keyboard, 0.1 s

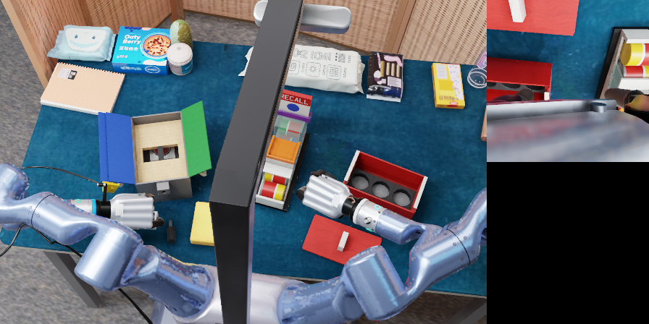R 195 1308 635, 12 91 40, -96 0 29, 76, tips -23 59 137, -29 153 136, -29 83 76, -47 87 73, -63 88 64. L -249 1382 604, 3 99 12, 100 -2 -9, 56, tips 33 71 137, 38 146 134, 36 85 76, 53 87 71, 71 91 66. Camera 1463, 0 87 48, 100 0 0

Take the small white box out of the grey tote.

R> z6 L> a4 f12 s3 x18
